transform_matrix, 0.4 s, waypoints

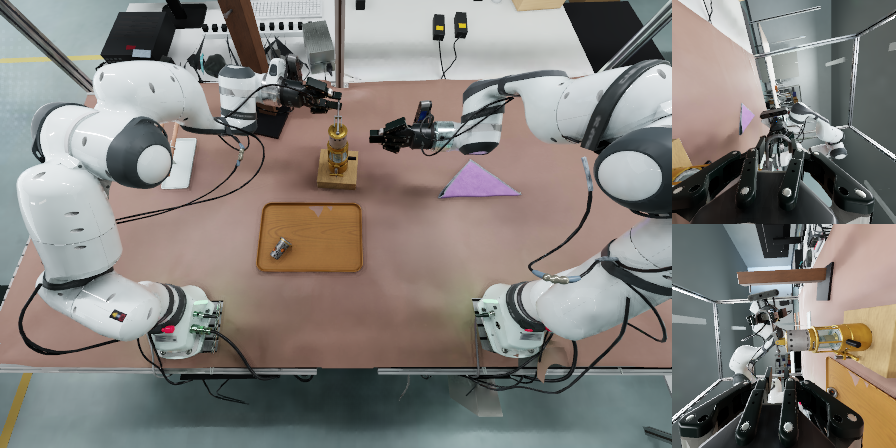R 477 -92 270, 2 100 -3, -3 -3 -100, 21. L 580 16 309, -21 -98 -2, -16 2 99, 44. Camera -53 17 935, 35 1 -94, -1 -100 -1
right matrix: 0.999 -0.030 0.020 0.477 -0.021 -0.031 0.999 -0.092 -0.030 -0.999 -0.031 0.270; gripper: 0.021
left matrix: 0.965 -0.159 -0.207 0.580 -0.207 0.017 -0.978 0.016 0.159 0.987 -0.016 0.309; gripper: 0.044

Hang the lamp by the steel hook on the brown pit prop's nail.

right matrix: 1.000 -0.007 0.016 0.472 -0.017 -0.013 1.000 -0.096 -0.007 -1.000 -0.013 0.279
left matrix: 0.923 -0.317 -0.218 0.594 -0.223 0.019 -0.975 0.015 0.313 0.948 -0.053 0.318; gripper: 0.004
